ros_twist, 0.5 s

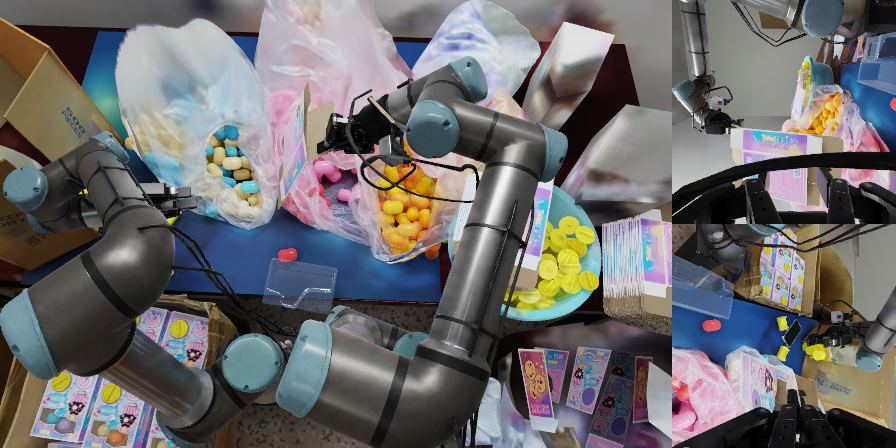R 384 25 408, -1 77 -64, 0 64 77, 2. L 339 321 273, 16 -99 -3, -1 3 -100, 50. Camera -103 0 1209, 38 0 -93, 0 -100 0

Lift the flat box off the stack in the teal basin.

right_twist: {linear: {x: 0.000, y: 0.002, z: 0.001}, angular: {x: 0.00, y: 0.84, z: -0.70}}
right_gripper: {position: 0.001}
left_twist: {linear: {x: 0.000, y: 0.000, z: 0.000}, angular: {x: 0.00, y: 0.00, z: 0.00}}
left_gripper: {position: 0.050}
